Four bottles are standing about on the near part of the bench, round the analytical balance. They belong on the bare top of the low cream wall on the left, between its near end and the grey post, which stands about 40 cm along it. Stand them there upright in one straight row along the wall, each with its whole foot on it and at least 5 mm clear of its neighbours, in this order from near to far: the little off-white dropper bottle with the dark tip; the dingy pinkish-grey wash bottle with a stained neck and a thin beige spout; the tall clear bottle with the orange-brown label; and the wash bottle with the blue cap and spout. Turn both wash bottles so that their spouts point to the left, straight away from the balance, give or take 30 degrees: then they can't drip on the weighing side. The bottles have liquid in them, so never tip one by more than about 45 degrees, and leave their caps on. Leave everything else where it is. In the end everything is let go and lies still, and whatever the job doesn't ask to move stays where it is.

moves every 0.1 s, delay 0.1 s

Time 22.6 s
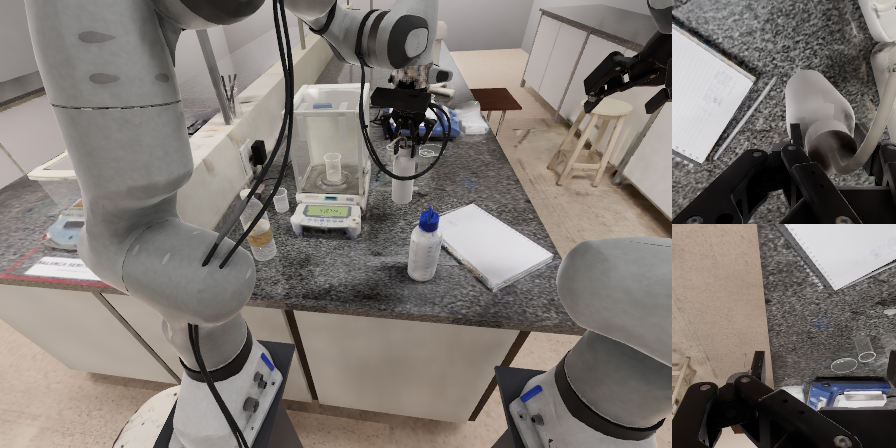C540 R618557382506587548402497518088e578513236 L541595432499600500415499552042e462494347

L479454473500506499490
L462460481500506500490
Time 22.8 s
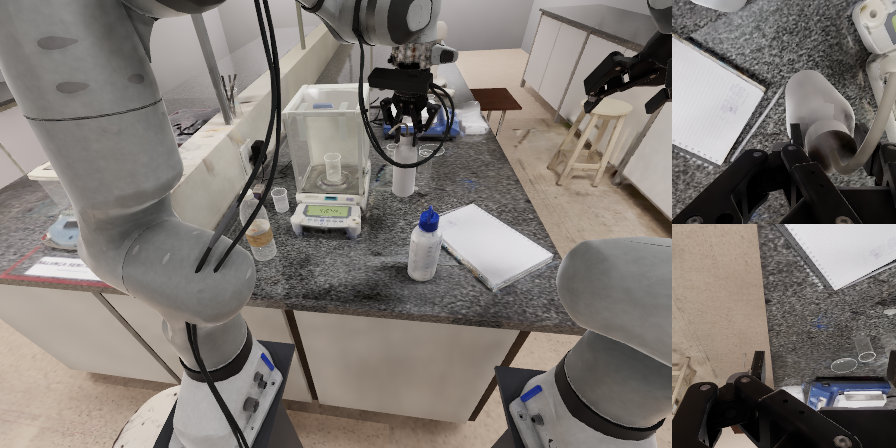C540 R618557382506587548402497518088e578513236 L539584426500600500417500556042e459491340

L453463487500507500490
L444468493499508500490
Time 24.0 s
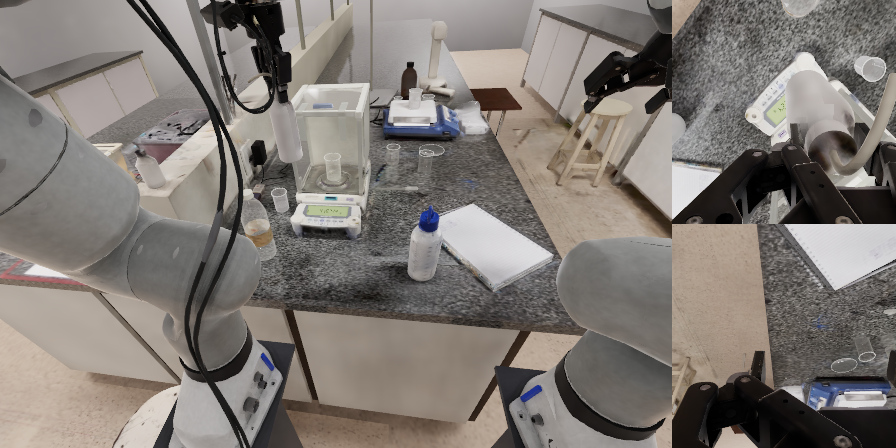C540 R618557382506587548402497518088e578513236 L463553426500600501445500584042e437487308

L436487508500510501490
L436489508499509500490
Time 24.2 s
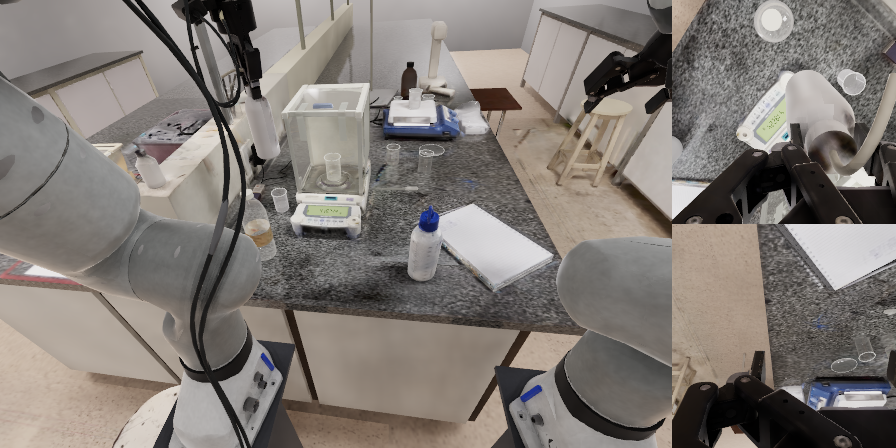C540 R618557382506587548402497518088e578513236 L449551428500600501452499588042e436487308

L436490509499508500490
L435492509500508500490
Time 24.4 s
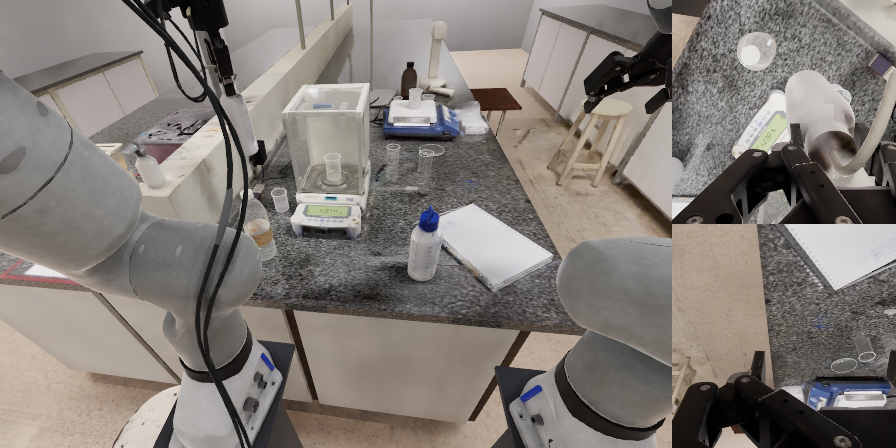C540 R618557382506587548402497518088e578513236 L432548430500600500459500591042e434487310

L436493507500508500490
L435496505500507500490
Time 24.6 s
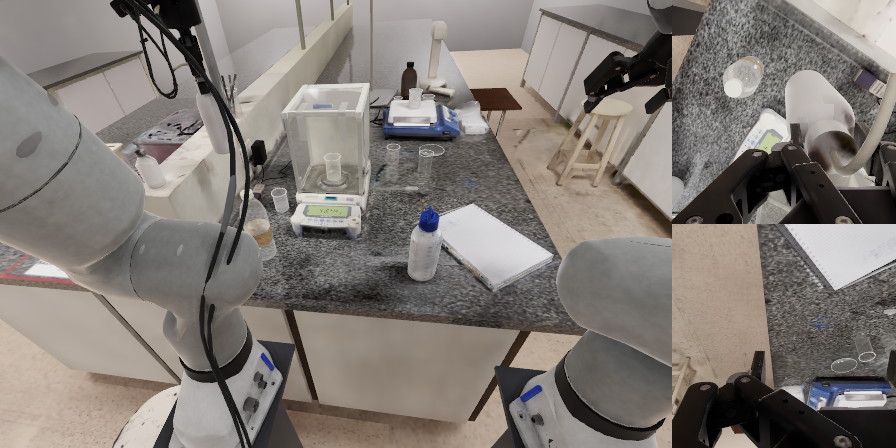C540 R618557382506587548402497518088e578513236 L421547431500600501463500593042e434486312

L435498506499507501490
L440505505499506501490
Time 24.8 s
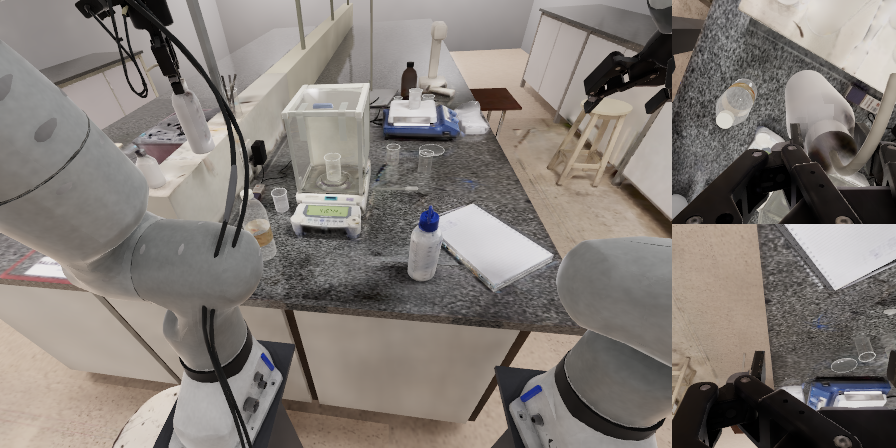C540 R618557382506587548402497518088e578513236 L407547432500600501468500595042e433486315

L444510503500505500490
L460518501501504500490
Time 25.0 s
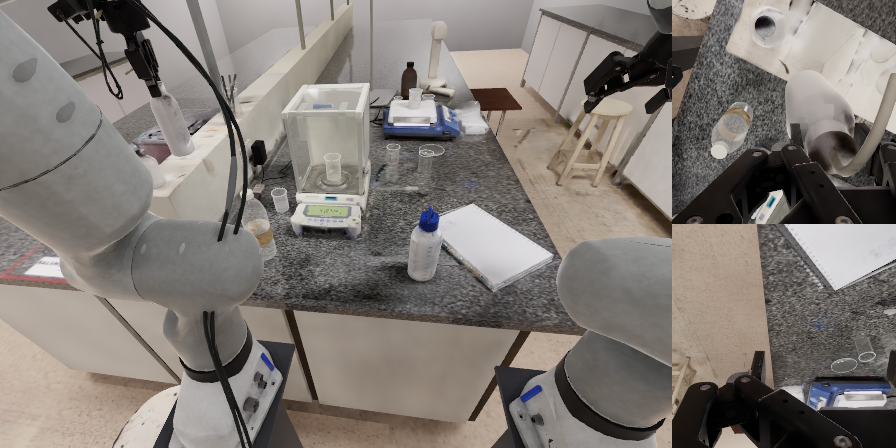C540 R618557382506587548402497518088e578513236 L394549433500600500472500596042e432486319

L474522501
L492522502500501500490
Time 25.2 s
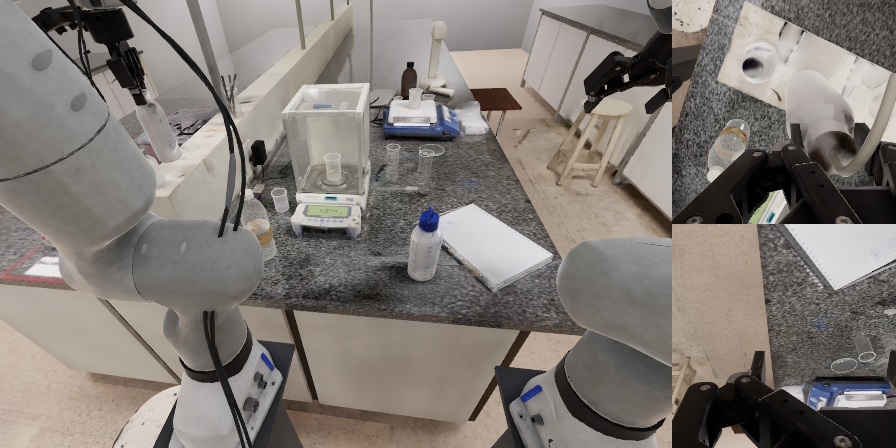C540 R618557382506587548402497518088e578513236 L386553432500600500474500597042e431487321

L497519502
L500510501
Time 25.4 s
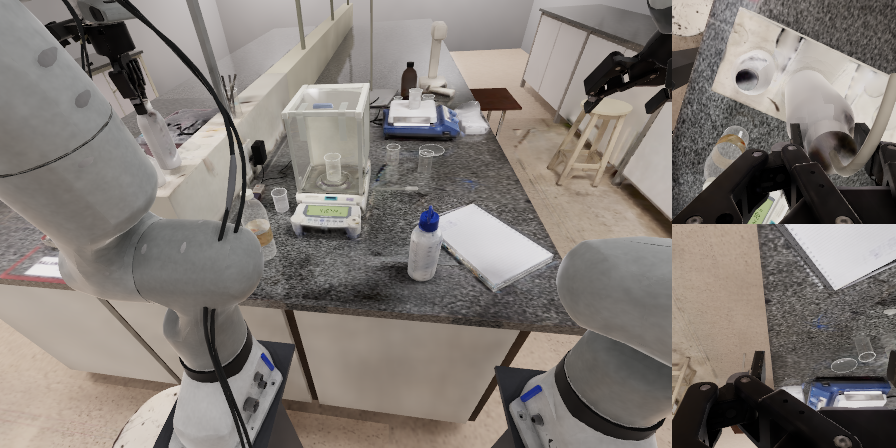C540 R618557382506587548402497518088e578513236 L385558433500600500475500597042e431487322

L500505500
hold
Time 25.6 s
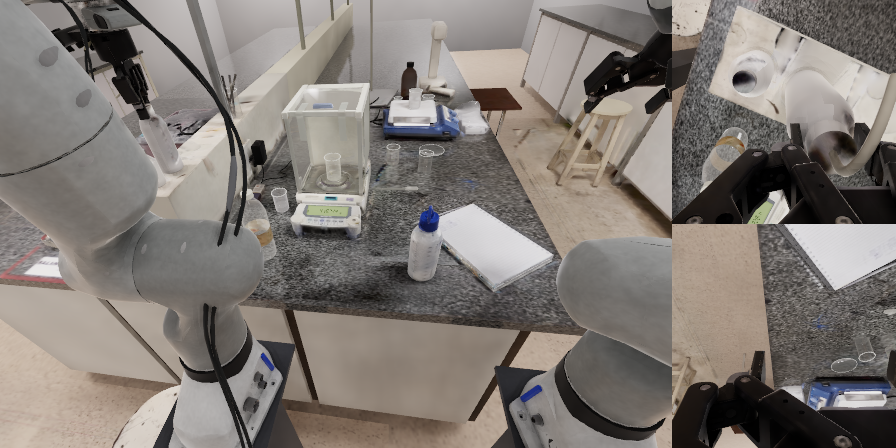C540 R618557382506587548402497518088e578513236 L385560433500600500475500597042e431487323

hold
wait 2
L500500500500500500517
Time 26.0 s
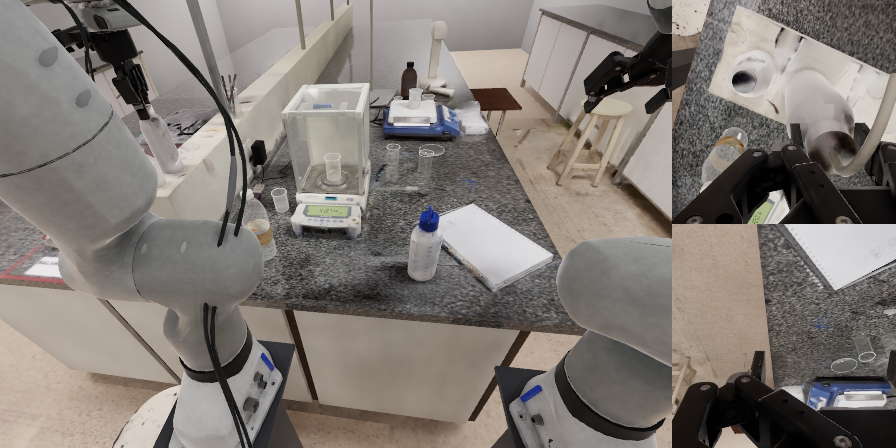C540 R618557382506587548402497518088e578513236 L385560433500600500475500597042e431487322

L500499500500500500517
L500499500500500500517
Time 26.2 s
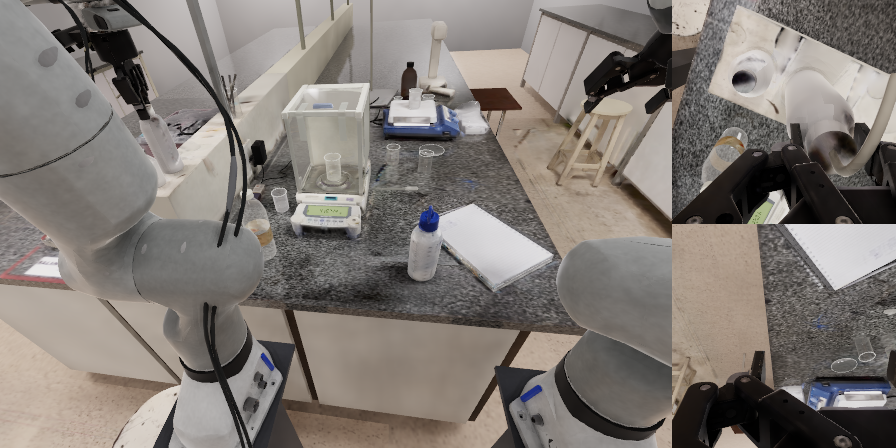C540 R618557382506587548402497518088e578513236 L385560433500600500475500597045e431487322

L500500500500500500510
L500489500
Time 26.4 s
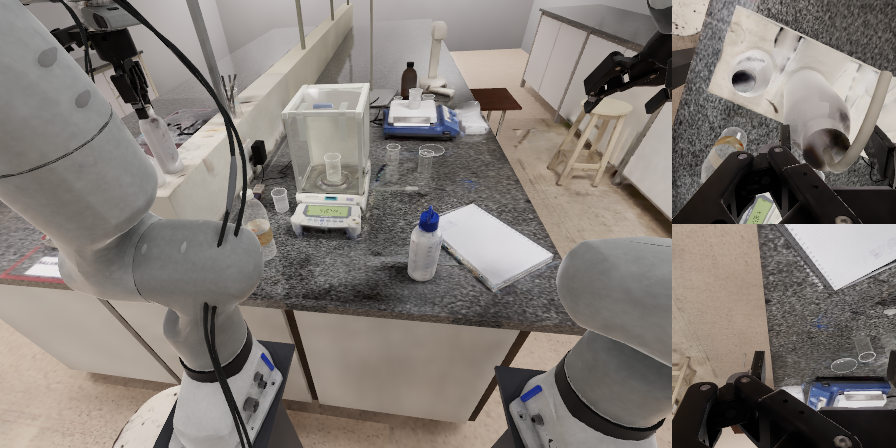C540 R618557382506587548402497518088e578513236 L385559433500600500475500597059e431487322

L500477500
L500462499
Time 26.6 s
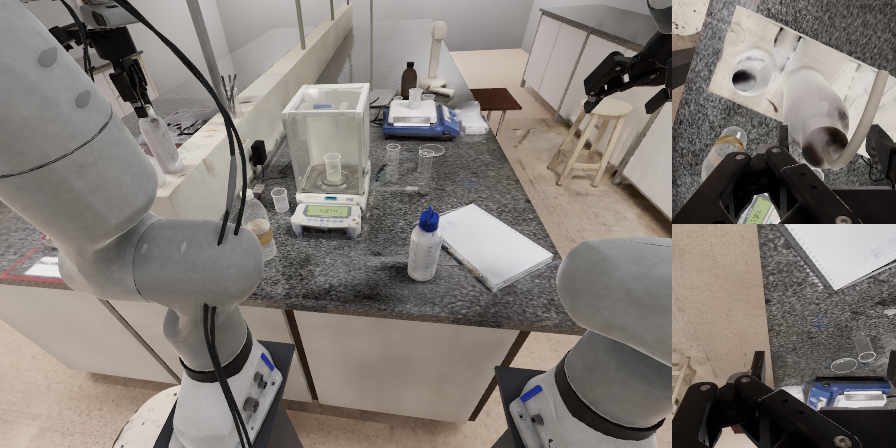C540 R618557382506587548402497518088e578513236 L385557433500600501475499597059e431487322

L501458498499498500500
L510467495499494500500
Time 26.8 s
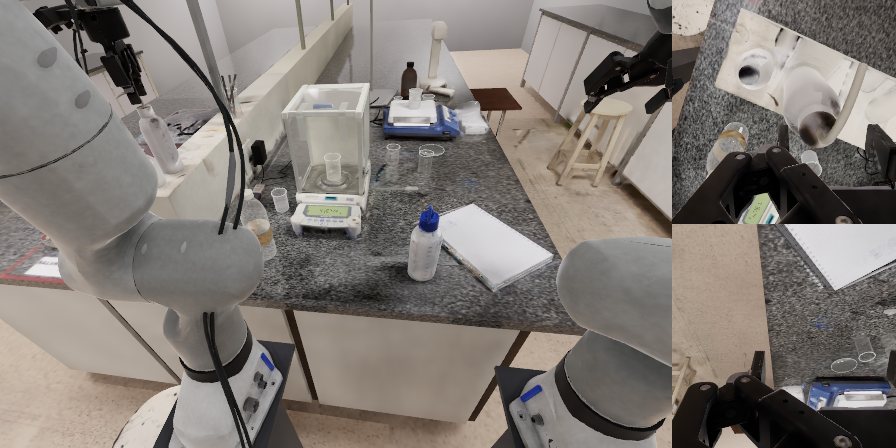C540 R618557382506587548402497518088e578513236 L385548433500600501474499597058e432487322

L518478493499492500500
L534495486500487500500
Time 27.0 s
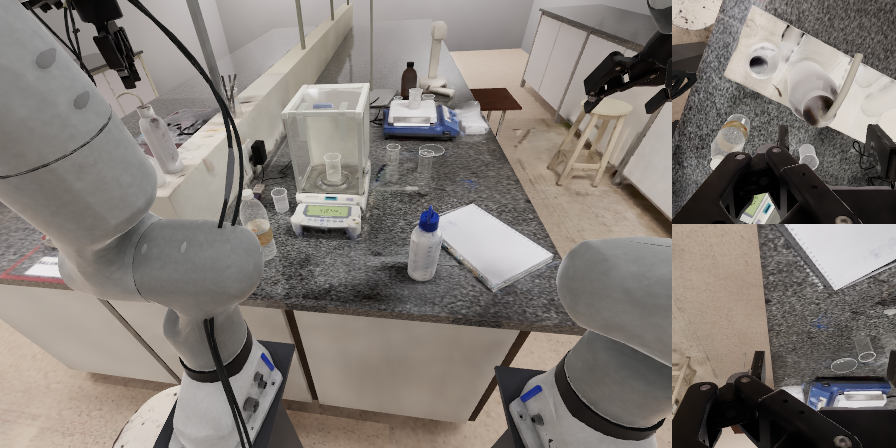C540 R618557382506587548402497518088e578513236 L388542432500600500470500595058e432487321

L542503478500482500500
L551520473500476500500
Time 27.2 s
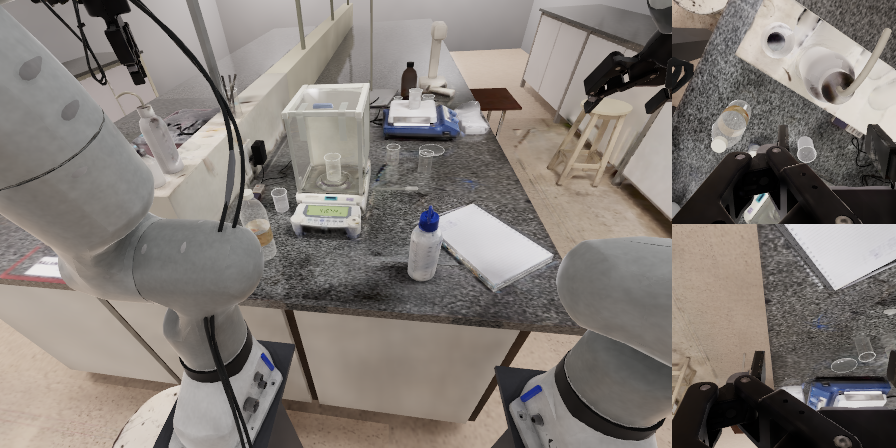C540 R618557382506587548402497518088e578513236 L395541428501600500459501591058e432487316

L550531475501470501500
L544543478501469501500
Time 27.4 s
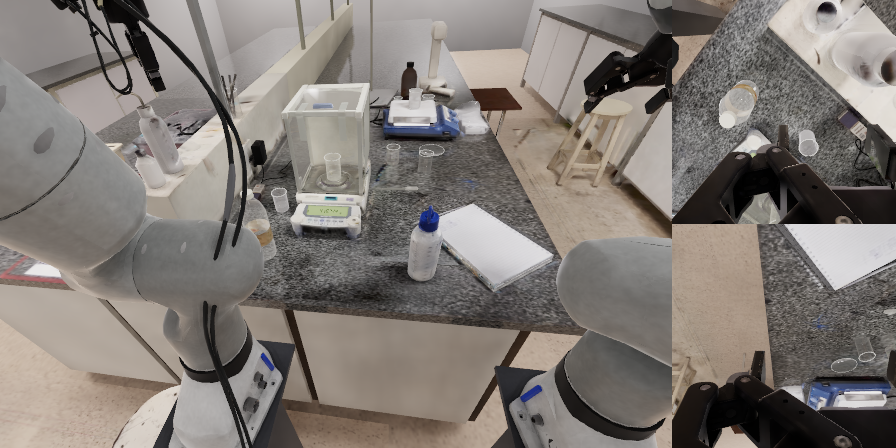C540 R618557382506587548402497518088e578513236 L406545423501600500441501581058e433487307

L538547480501469501500
L534549481500469500500
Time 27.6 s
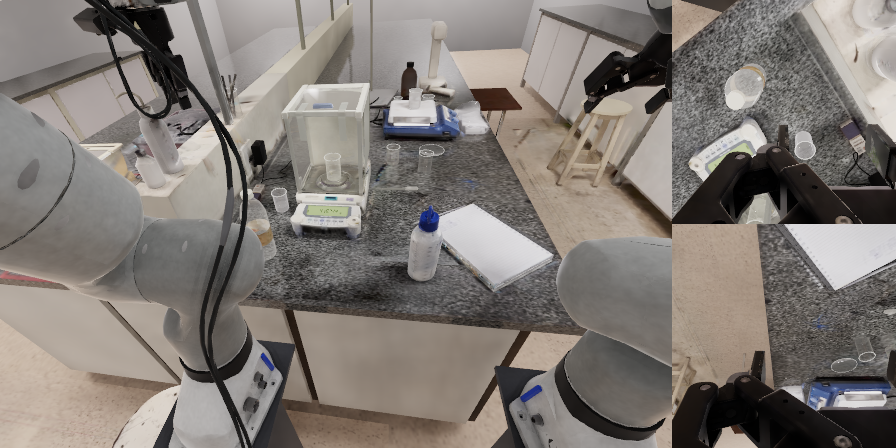C540 R618557382506587548402497518088e578513236 L416554418500600500423500564058e434488300

L535550482500469501500
L536551482501470501500
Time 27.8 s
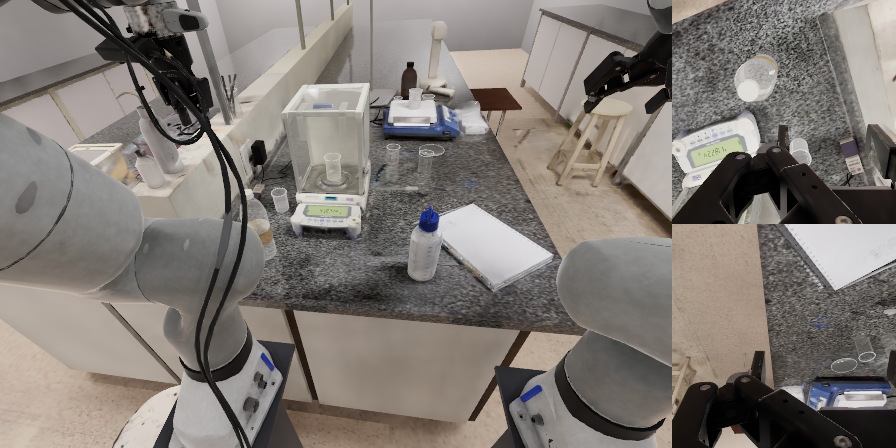C540 R618557382506587548402497518088e578513236 L423565414500600499410501544058e436489295

L537552482501471500500
L531549484501477500500
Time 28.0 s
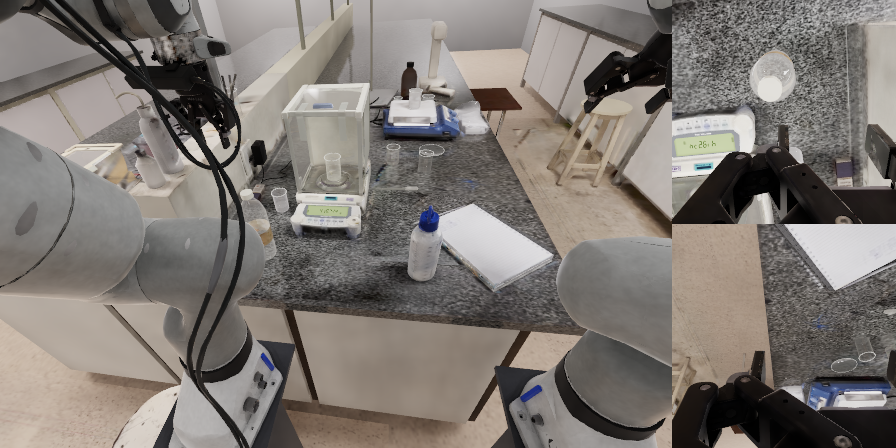C540 R618557382506587548402497518088e578513236 L433579409500600499401500517058e439491291

L525544488501483501500
L514532494501489500500
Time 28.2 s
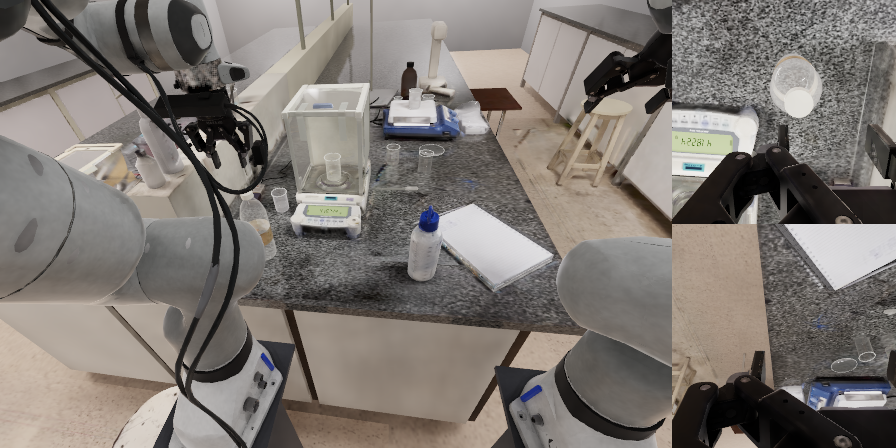C540 R618557382506587548402497518088e578513236 L437586407500600500400500507058e440491290

L507524497500494500500
L501510500500497500500
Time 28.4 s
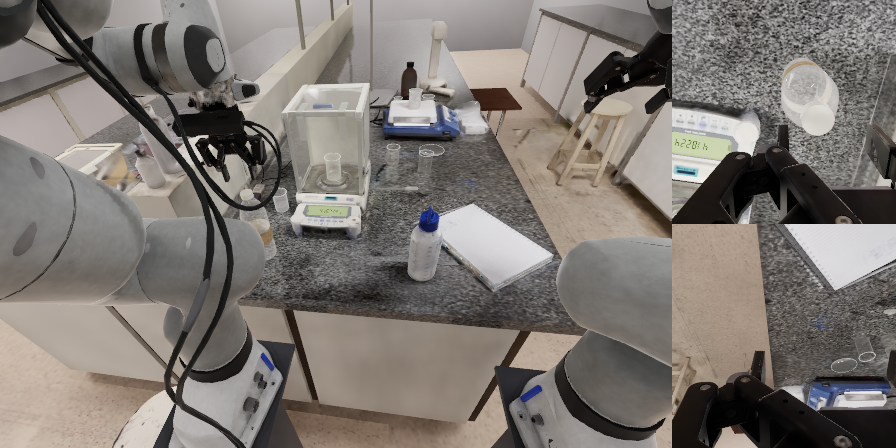C540 R618557382506587548402497518088e578513236 L440593405500600500400500500058e441491290

L501503502
hold
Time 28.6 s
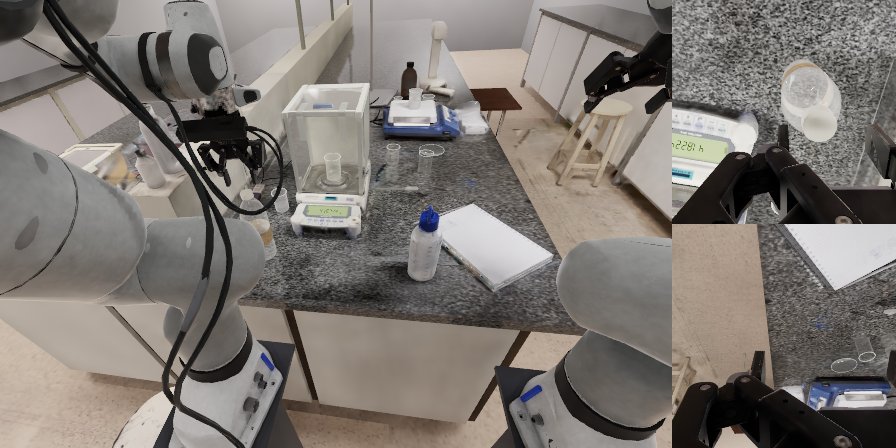C540 R618557382506587548402497518088e578513236 L440595405500600500400500498058e441491291

hold
hold
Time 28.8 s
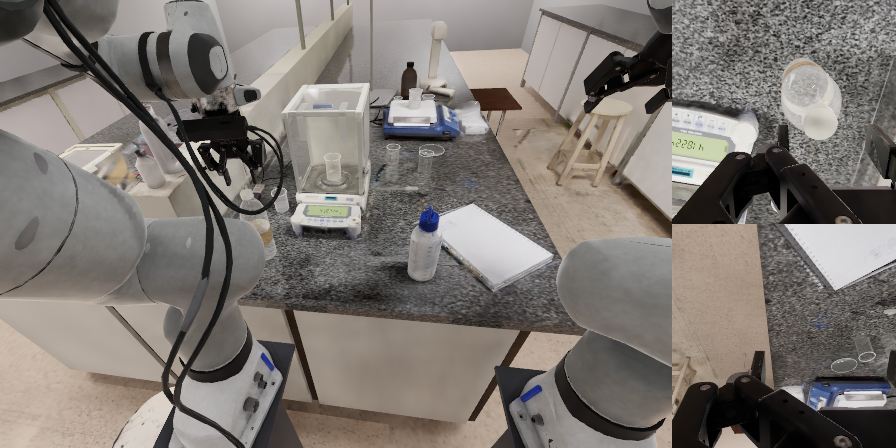C540 R618557382506587548402497518088e578513236 L440595405500600500400500498058e441491291

hold
L500506500
L500514500
L500521501
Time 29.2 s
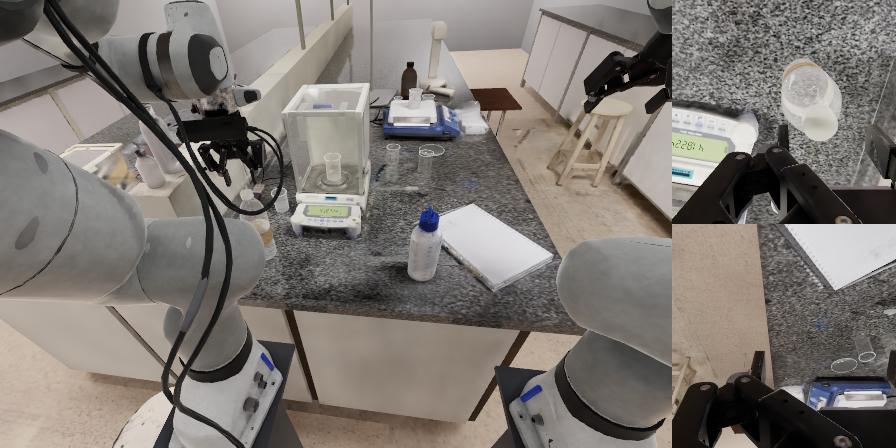C540 R618557382506587548402497518088e578513236 L440596405500600500400500498058e441490292

L501523502
L501517502
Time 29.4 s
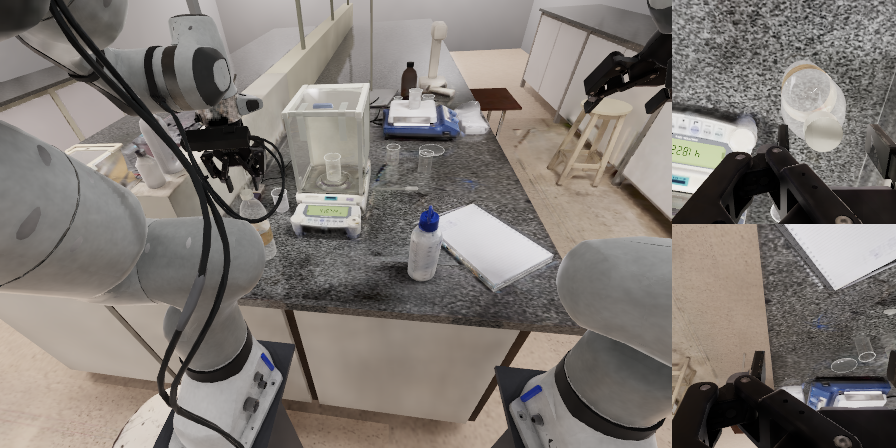C540 R618557382506587548402497518088e578513236 L440600405500600500400500498058e441490294

L500513501
L500506500
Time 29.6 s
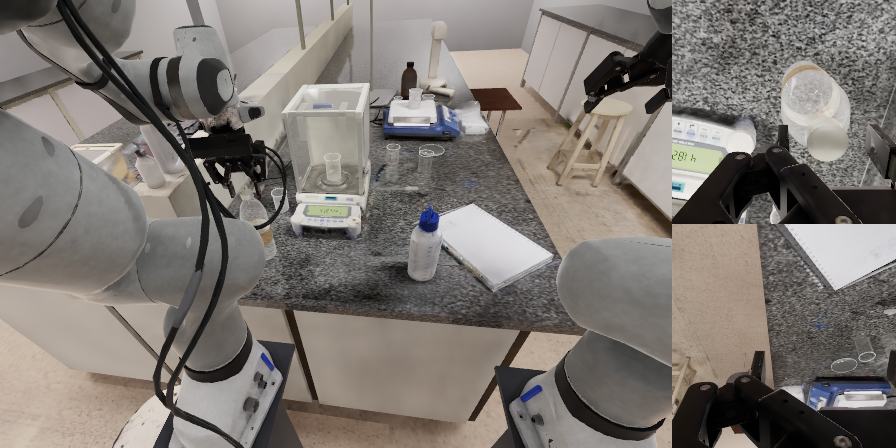C540 R618557382506587548402497518088e578513236 L440604406500600500400500498058e441489296

L500502500
hold
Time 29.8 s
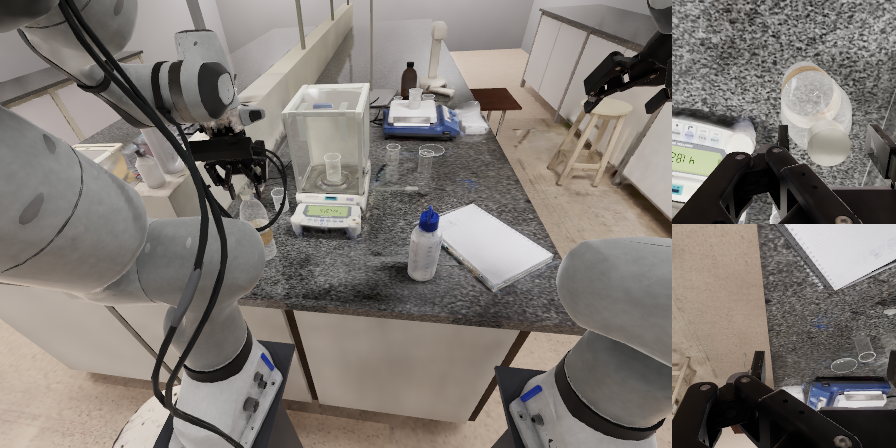C540 R618557382506587548402497518088e578513236 L440605405500600500400500498058e441489296

hold
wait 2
L501500500500500500460
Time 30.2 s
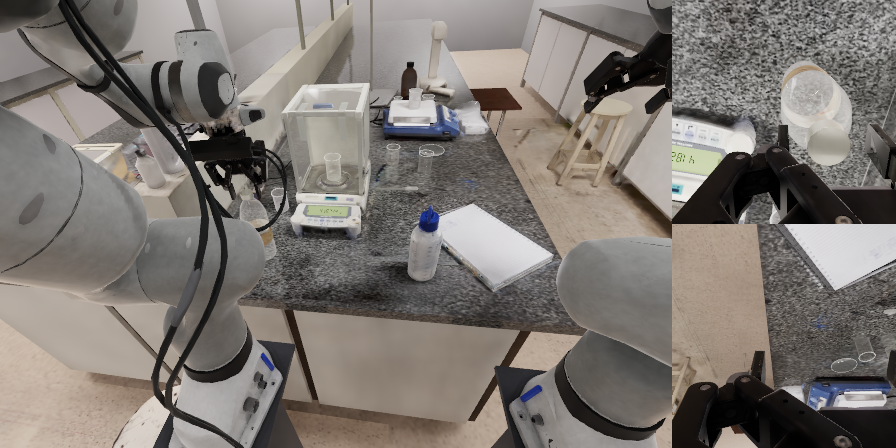C540 R618557382506587548402497518088e578513236 L440605406500600500400500498058e441489296

L501500500500500500460
L500500500500500500460
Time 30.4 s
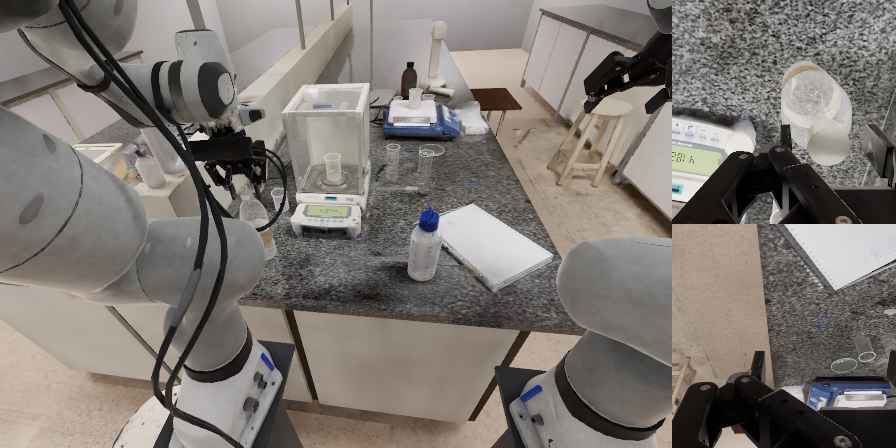C540 R618557382506587548402497518088e578513236 L440605406500600500400500498046e441489296

L500500500500500500460
L500500500500500500463
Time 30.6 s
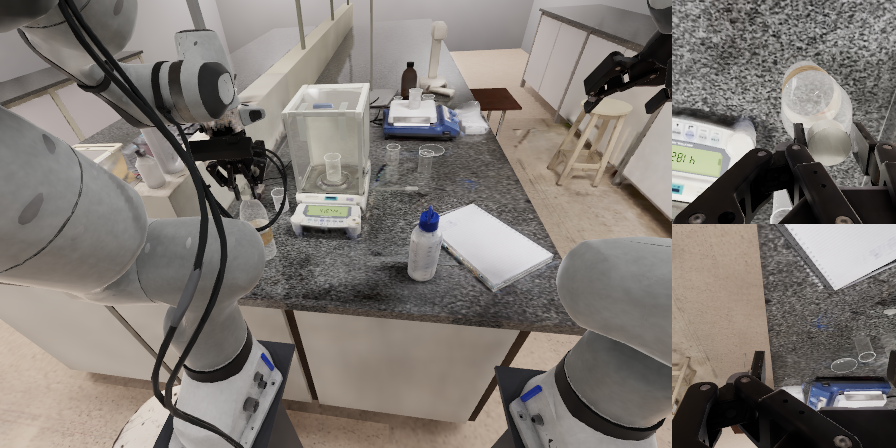C540 R618557382506587548402497518088e578513236 L440605406500600500400500498030e441489296

L500500500500500500471
L500490500500500500471
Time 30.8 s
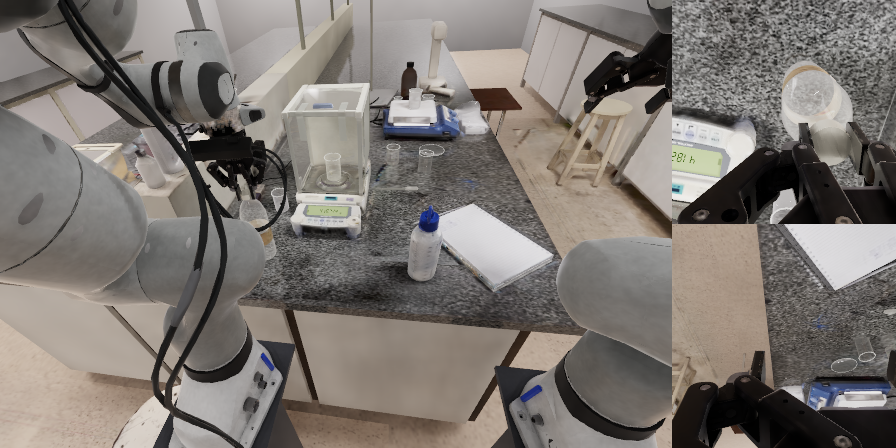C540 R618557382506587548402497518088e578513236 L440605406500600500400500498030e441489296

L500480501500500500471
L495459507
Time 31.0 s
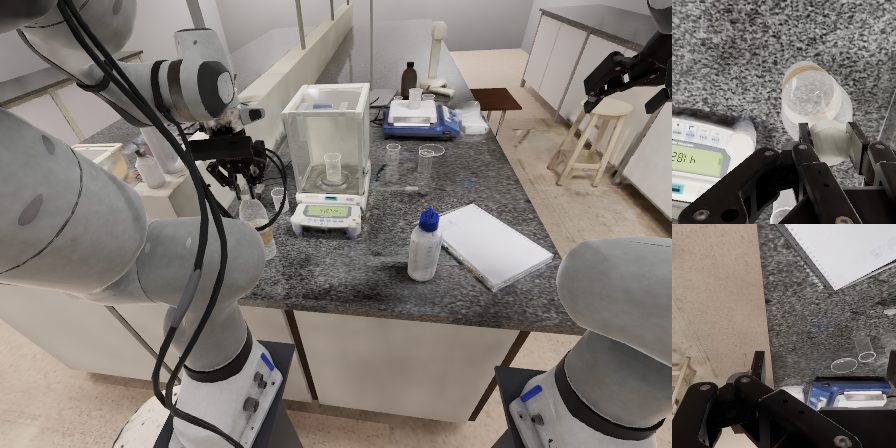C540 R618557382506587548402497518088e578513236 L440603405500600500400500498030e441489295

L490447512
L482442521500499500490
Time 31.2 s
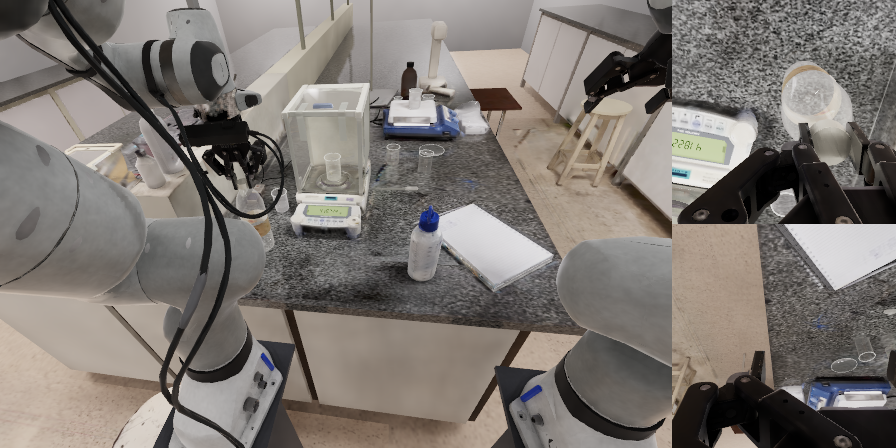C540 R618557382506587548402497518088e578513236 L439594407500600500400500498030e441490293

L478444528499498500490
L476447534
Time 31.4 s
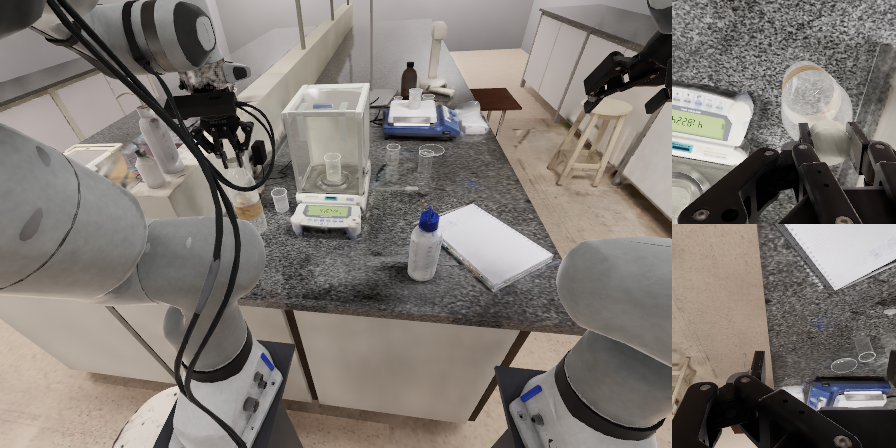C540 R618557382506587548402497518088e578513236 L435582412500600501400500496030e440490294

L477447536499499500490
L477447536500498500490
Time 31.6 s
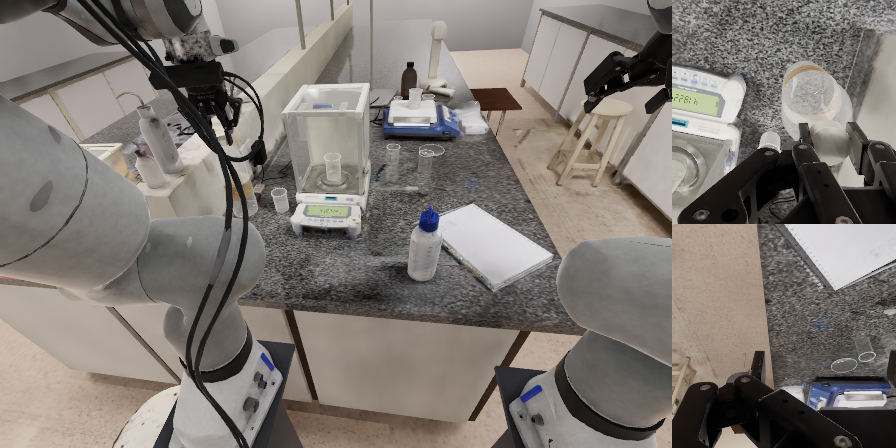C540 R618557382506587548402497518088e578513236 L430571419500600500400500495030e440488300

L477447534
L475450536499499500490
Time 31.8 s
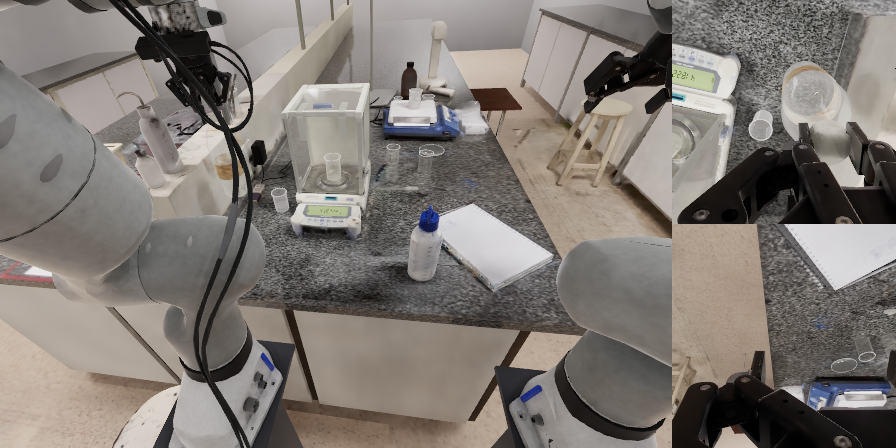C540 R618557382506587548402497518088e578513236 L425560427500600501400500494030e440487306

L473451538499498500490
L467456538
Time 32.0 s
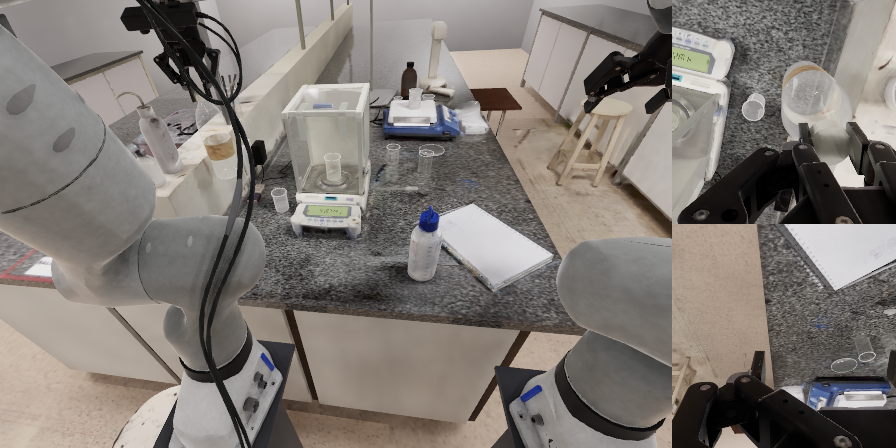C540 R618557382506587548402497518088e578513236 L420550434500600501400500493030e439486315

L464459537499499500490
L457470533499498499490
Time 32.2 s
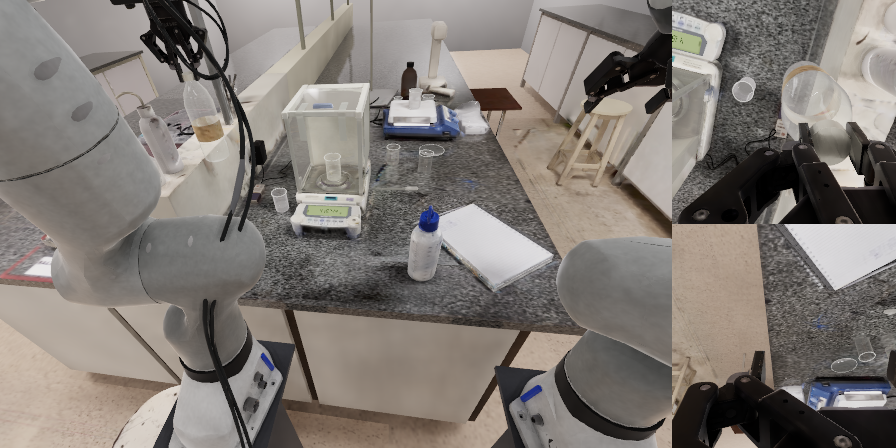C540 R618557382506587548402497518088e578513236 L412542442499600500400499491030e438486325

L455479530
L457495523
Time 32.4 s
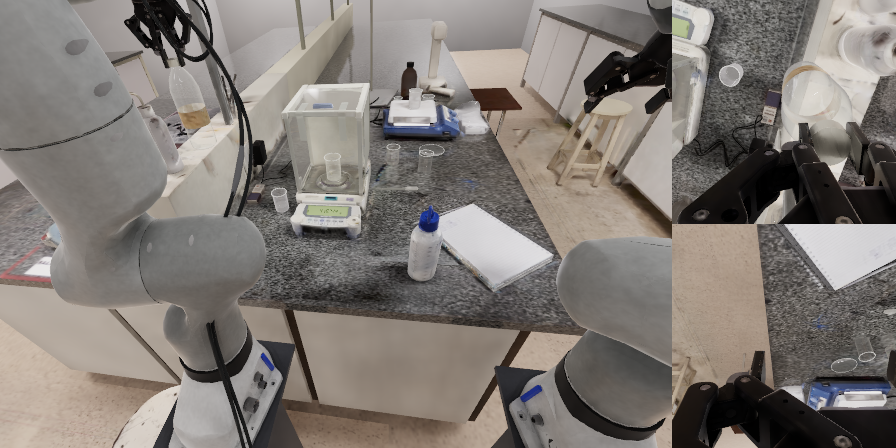C540 R618557382506587548402497518088e578513236 L400536450500600500401500490030e435489337

L462504518
L476515510501500500490
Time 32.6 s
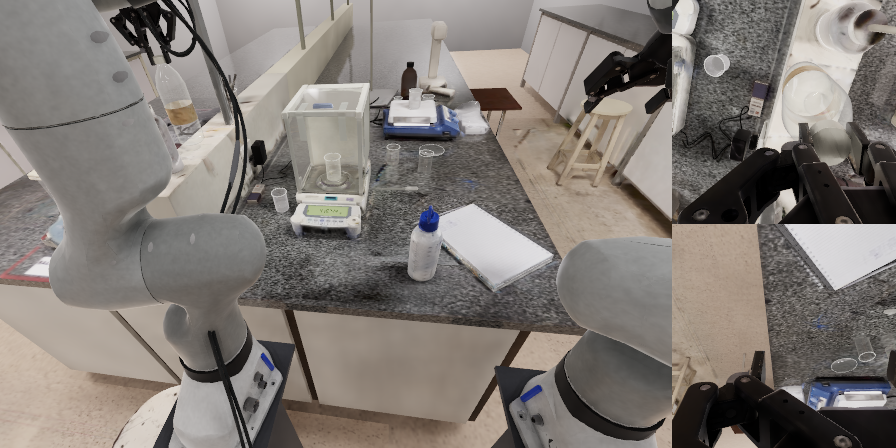C540 R618557382506587548402497518088e578513236 L394537453500600499401500490030e434490343

L485519506
L497517502
